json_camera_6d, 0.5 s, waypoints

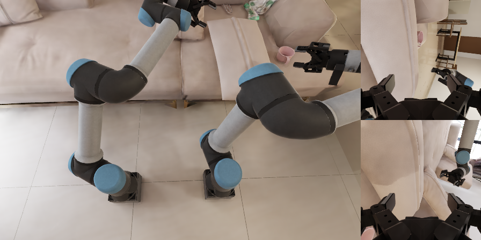R 468 -254 764, -80 -26 53, -41 -41 -82, 85. L 133 -465 851, 90 38 20, 36 -43 -83, 85. Camera 1140, -1 -47 -88
{"right": {"position": [0.468, -0.254, 0.764], "rotation": [-0.431, 0.874, -0.223, -0.409, -0.409, -0.816], "gripper": 0.085}, "left": {"position": [0.133, -0.465, 0.851], "rotation": [0.230, -0.818, 0.528, 0.362, -0.432, -0.826], "gripper": 0.085}}

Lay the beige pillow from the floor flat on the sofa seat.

{"right": {"position": [0.466, -0.253, 0.762], "rotation": [-0.424, 0.877, -0.224, -0.409, -0.406, -0.817], "gripper": 0.085}, "left": {"position": [0.137, -0.462, 0.859], "rotation": [0.230, -0.811, 0.538, 0.373, -0.437, -0.818], "gripper": 0.085}}
